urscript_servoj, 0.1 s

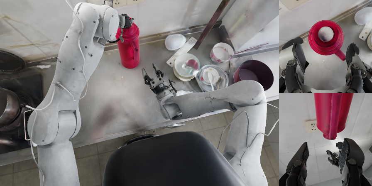R joints 5 -50 -44 -111 -148 -46 71, 514 -125 211, 97 24 9, -24 97 -2, 58. L joints -14 -89 -30 -48 23 14 -70, 656 -40 417, 62 -33 -71, -47 -88 0, 72. Camera 195 2 919, 27 -7 -96, -24 -97 0
servoj([0.0919, -0.8747, -0.7637, -1.9377, -2.5774, -0.8001, 1.2385]) # right
rq_move(131) # right
servoj([-0.2397, -1.5512, -0.5204, -0.8297, 0.3955, 0.2411, -1.2213]) # left
rq_move(102) # left

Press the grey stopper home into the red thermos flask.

rq_move(130) # right
servoj([-0.2313, -1.5240, -0.5234, -0.8815, 0.3939, 0.2629, -1.2353]) # left
rq_move(100) # left
